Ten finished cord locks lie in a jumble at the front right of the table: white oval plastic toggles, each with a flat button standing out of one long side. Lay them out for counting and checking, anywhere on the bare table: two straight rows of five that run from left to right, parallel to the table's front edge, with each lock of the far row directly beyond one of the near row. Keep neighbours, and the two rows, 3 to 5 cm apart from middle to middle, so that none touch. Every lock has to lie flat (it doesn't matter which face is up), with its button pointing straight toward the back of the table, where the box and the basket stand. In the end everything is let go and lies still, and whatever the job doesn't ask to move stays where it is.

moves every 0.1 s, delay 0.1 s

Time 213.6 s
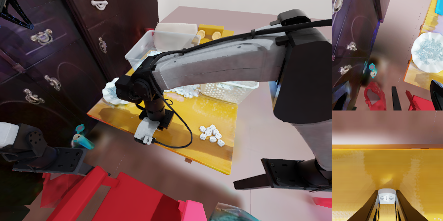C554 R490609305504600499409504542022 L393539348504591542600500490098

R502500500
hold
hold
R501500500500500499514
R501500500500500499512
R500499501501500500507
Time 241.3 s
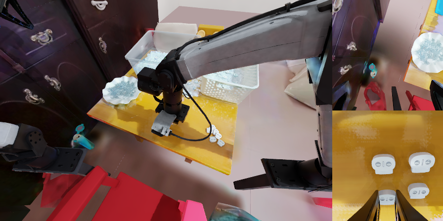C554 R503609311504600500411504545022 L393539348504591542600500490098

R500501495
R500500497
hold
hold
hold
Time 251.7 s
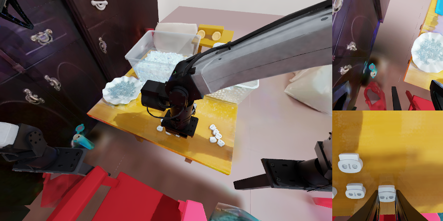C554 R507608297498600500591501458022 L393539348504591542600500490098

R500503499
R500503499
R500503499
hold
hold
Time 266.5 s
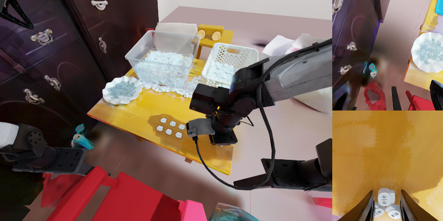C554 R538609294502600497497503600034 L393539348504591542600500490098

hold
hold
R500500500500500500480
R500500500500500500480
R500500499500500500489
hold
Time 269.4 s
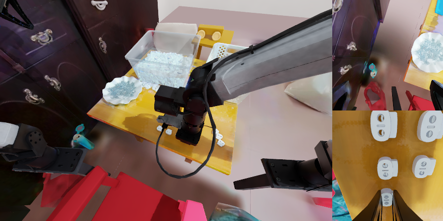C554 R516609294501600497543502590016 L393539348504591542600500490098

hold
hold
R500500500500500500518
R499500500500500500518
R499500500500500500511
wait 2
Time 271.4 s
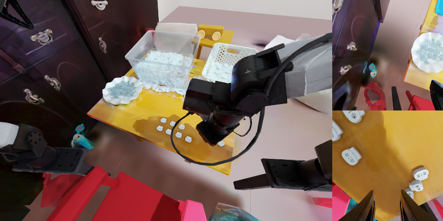C554 R536600292496600509592500539033 L393539348504591542600500490098

R529500513513560520500
R524503514512554519500
R513502513510539515500
R505500512508526511500
R498497512507515508500
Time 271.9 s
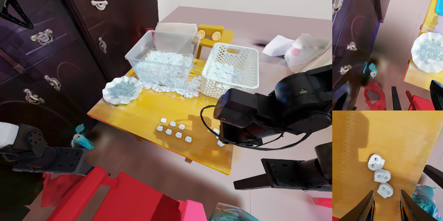C554 R546603292491597522598512485033 L393539348504591542600500490098

R498495510506508505500
R499495509506504503500
R500495508505503502500
R501495507505502502500
R501495507505501501500
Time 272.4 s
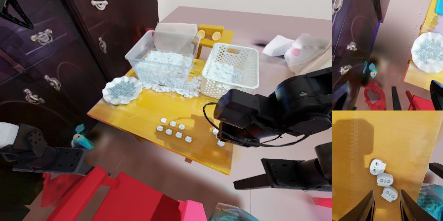C554 R545603294489596525596517477033 L393539348504591542600500490098

R502495506504501501500
R501497504503501501500
R501499502
hold
hold
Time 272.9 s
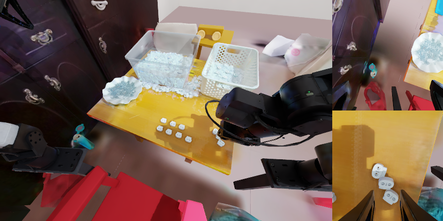C554 R546602295488595529595519477033 L393539348504591542600500490098

hold
hold
R500502500499506501500
R501504500498513503500
R500508502498519505500
R499512503498522505500
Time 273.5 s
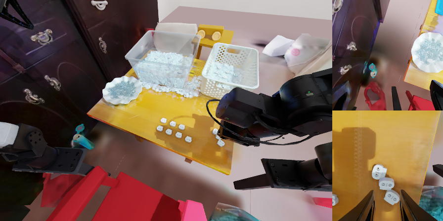C554 R546602295487595529593521470033 L393539348504591542600500490098

R498516504498517503500
R498517505499511502500
R498514505500506501500
R496511505
R496507504
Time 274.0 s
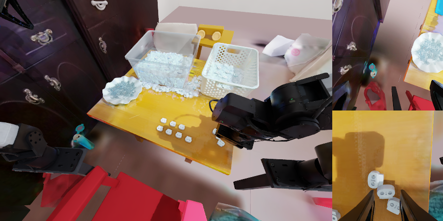C554 R545607296489595530586525456033 L393539348504591542600500490098

R498505503
R500503502
R501503501
R501503501
hold
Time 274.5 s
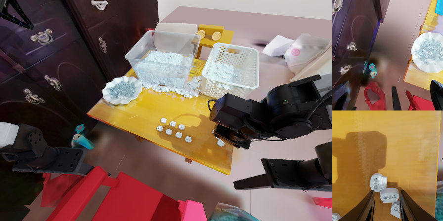C554 R544608297489594531586525455033 L393539348504591542600500490098

hold
hold
hold
R499499500500500500484
R499499500500500500484
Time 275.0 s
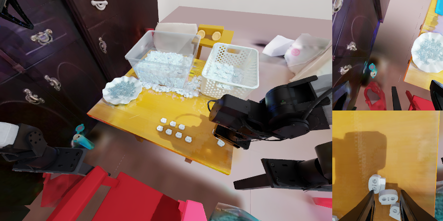C554 R545608297489595531586524455030 L393539348504591542600500490098

R500499500500500500491
hold
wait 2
R498492500500500500506
R497485501
R497476501500499500500
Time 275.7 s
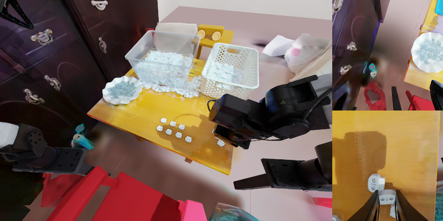C554 R544608297489595531586524455022 L393539348504591542600500490098

R499470500
R500476499500488496500
R500485499499478492500
R496495499499460485500
R491499499498447481500
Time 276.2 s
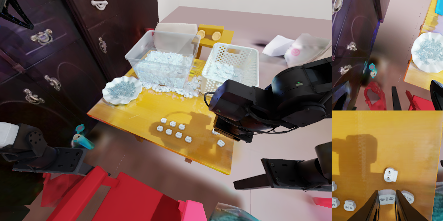C554 R542599299489595530592521468022 L393539348504591542600500490098

R485501498497436479500
R483502497495429479500
R482501497495425481500
R482501496494423481500
R482501495493422483500
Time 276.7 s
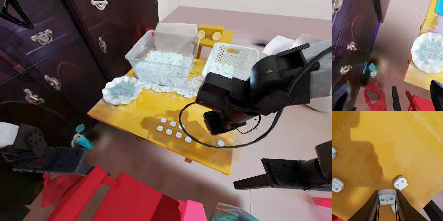C554 R536599301493597522594499535022 L393539348504591542600500490098

R481502495493421484500
R482502495492421485500
R482502495492421487500
R482502494491421488500
R483501494490420490500
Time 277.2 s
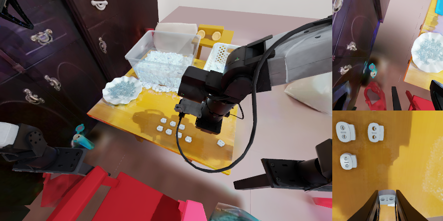C554 R527599303499599511520489597022 L393539348504591542600500490098

R484504493490420491500
R485507493489420492500
R488513491490423493500
R490518491490427495500
R495520490491440497500
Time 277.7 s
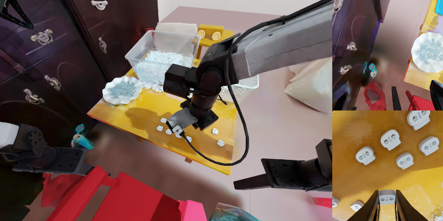C554 R521601304504600505441498581022 L393539348504591542600500490098

R497521490492453499500
R496516491493469501500
R498515491494481501500
R500512490494490500500
R502511489494494500500
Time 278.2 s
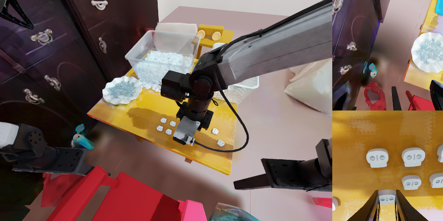C554 R520606305504600504411502546022 L393539348504591542600500490098

R503508489494496500500
R504508489494497499500
R504507489494497499500
R503507489494498499500
R503506490494498499500
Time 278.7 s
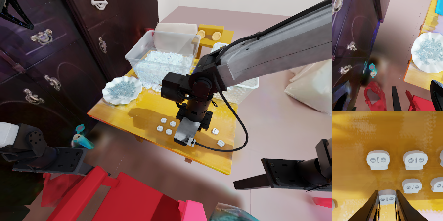C554 R520607304504600504410502544022 L393539348504591542600500490098

R502505492496499499500
R502502495
R502500497
hold
hold
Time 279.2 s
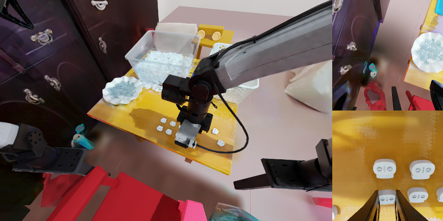C554 R520609302504600499410504543022 L393539348504591542600500490098

hold
R501499500500500500514
R501500500500500500514
R500500500500500500509
hold
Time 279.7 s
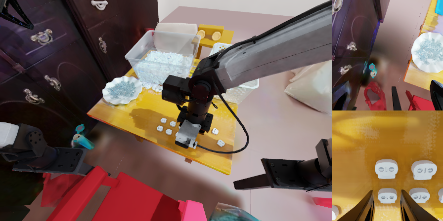C554 R521609302505600499410505543035 L393539348504591542600500490098

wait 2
R498491501
R497484502
R497472502
R495462503501501502500
R502466502501511502500
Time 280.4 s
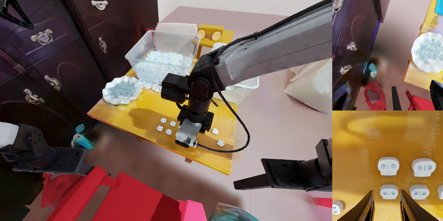C554 R521606302506600498410507543035 L393539348504591542600500490098

R509471500501521503500
R517480500501538503500
R522488501501551503500
R525492502500561502500
R523493503501566503500
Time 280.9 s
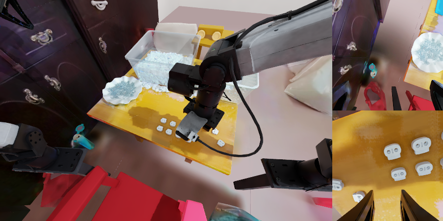C554 R528600301506600497434507575035 L393539348504591542600500490098

R520493505501569505500
R519493505502571505500
R517496505502571506500
R516499505502571506500
R514503506502564506500
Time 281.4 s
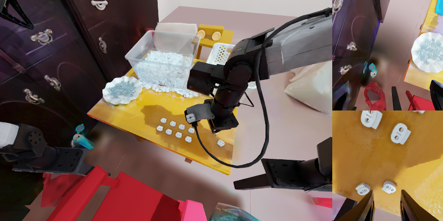C554 R540600300504600494509506599035 L393539348504591542600500490098

R510505507502557506500
R502505508503541506500
R496503508503528506500
R491499508504516506500
R491496509504510506500
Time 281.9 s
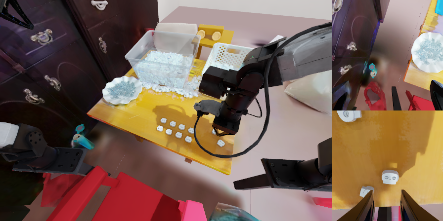C554 R544604300501600493553506584035 L393539348504591542600500490098

R492495508504506505500
R493495507504504504500
R494495507503504504500
R494495507503503504500
R495495506503503504500
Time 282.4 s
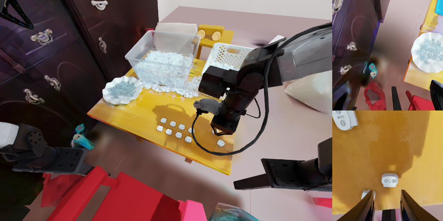C554 R543604300499600494556506582035 L393539348504591542600500490098

R496496505503502503500
R498498503
hold
R502501500
R501501500
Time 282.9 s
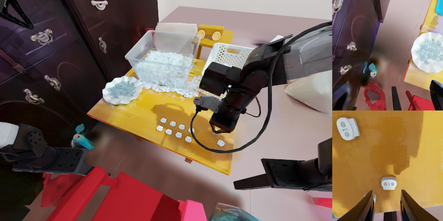C554 R542603301496600496558506581035 L393539348504591542600500490098

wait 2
R500502497500500498506
R499504494500500497506
R499509495500500496500
R500513496500500495500
R502518499500499495500
R503520501500499496500
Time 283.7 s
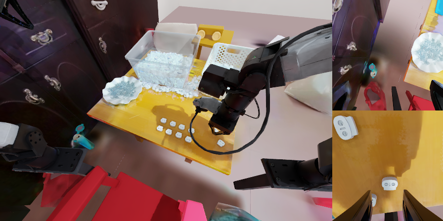C554 R542604301497600496559504580040 L393539348504591542600500490098

R502517503500499497500
R500514505
R499510504
R500507502
R501505502
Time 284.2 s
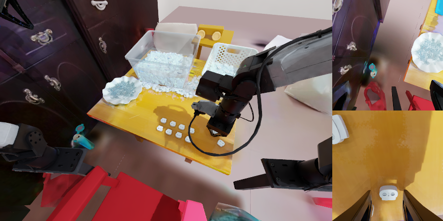C554 R542608302499600497560503580040 L393539348504591542600500490098

R502505501
R502505501
R502505501
R502505500
R501503500
hold
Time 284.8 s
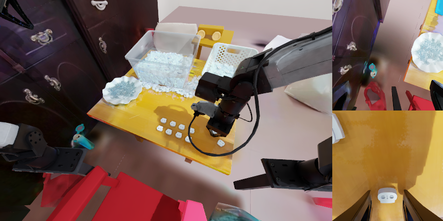C554 R542609302500600496559503581040 L393539348504591542600500490098

hold
hold
R500500500500500500477
R500500500500500500477
R500500500500500500487
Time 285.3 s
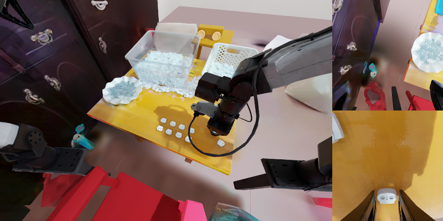C554 R542609302501600497558502581026 L393539348504591542600500490098

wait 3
R499492501500500500506
R498485501
R497475501
R497467501500499501500
R495471496500488501500
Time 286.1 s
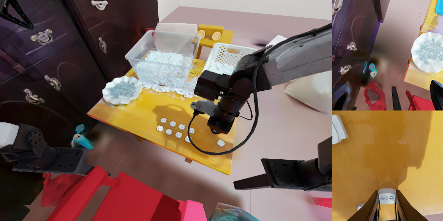C554 R542607302501600496558502581022 L393539348504591542600500490098

R493477491500477501500
R487486484500459500500
R480490479500445500500
R474491477500434501500
R473494478499429501500
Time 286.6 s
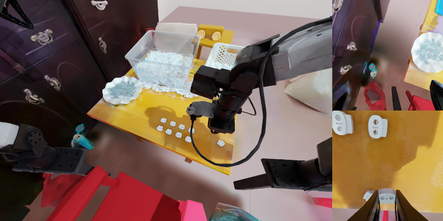C554 R536601298502600497516503599022 L393539348504591542600500490098

R474499479499427500500
R475502478499425499500
R479507481499427500500
R482510484499430500500
R488513490499444501500
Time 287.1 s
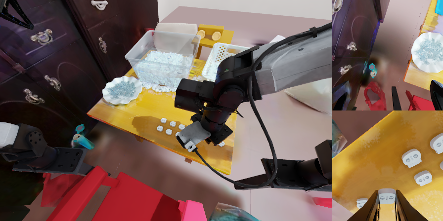C554 R529603292505600498441504580022 L393539348504591542600500490098

R490515493499455501500
R493512495499471502500
R496511495499482501500
R499507494499490500500
R500504494499494500500
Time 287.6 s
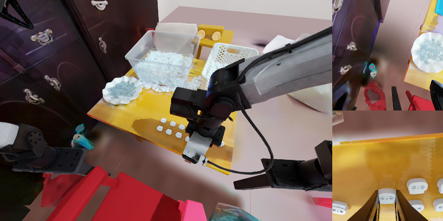C554 R526608292504600500412504548022 L393539348504591542600500490098

R501502494499497499500
R502502493
R502502493
R502502493
R502502494
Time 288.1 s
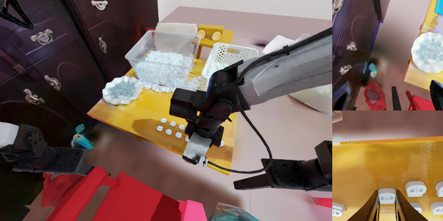C554 R525608291504600500411503545022 L393539348504591542600500490098

R503501496
R503501497
R503501498
R502500498
R501500498
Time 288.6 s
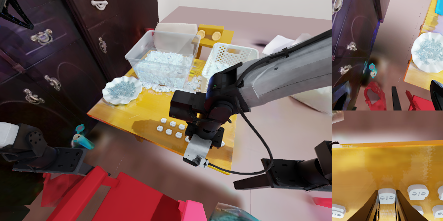C554 R526609291505600500411504545022 L393539348504591542600500490098

hold
hold
hold
hold
hold
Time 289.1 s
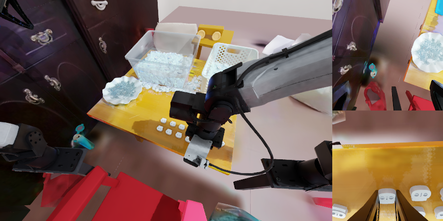C554 R526609290505600499411505545022 L393539348504591542600500490098

R500499500500500501514
R500500500500500501514
R500500501500500501509
hold
R498499501
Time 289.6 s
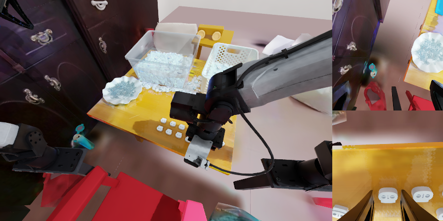C554 R527609290505600499411505544035 L393539348504591542600500490098

R498499501
R497491502
R497484502
R497473502
R497462502
R508465503501507502500
R521473502501512501500
R538487502500521499500
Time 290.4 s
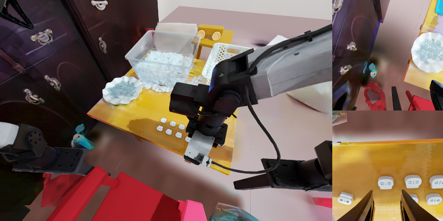C554 R527601290503600500411503546035 L393539348504591542600500490098

R549496504499528498500
R548503506500531499500
R541505506501530501500
R523505505501522502500
R510505506502515503500
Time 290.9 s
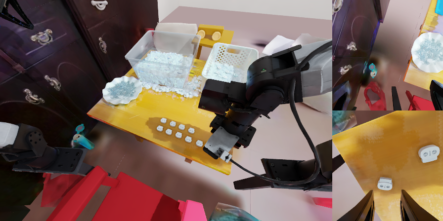C554 R545602290507600497428507569035 L393539348504591542600500490098

R498501506502509503500
R497499505502506503500
R496497505502504503500
R497497505501504502500
R498497504501503502500
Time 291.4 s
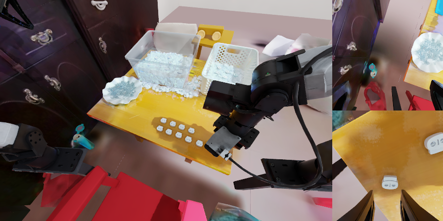C554 R546604290506600497434506575035 L393539348504591542600500490098

R499497504501503502500
R498497504501502502500
R499497503
R499498501
hold
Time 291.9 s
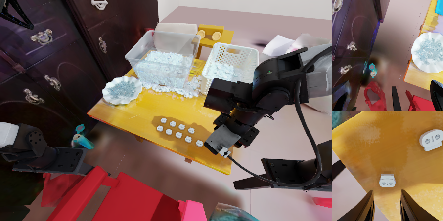C554 R546603291504600498435504576035 L393539348504591542600500490098

hold
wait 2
R500502496500500500506
R499504492500501500506
R499508492
R499512494
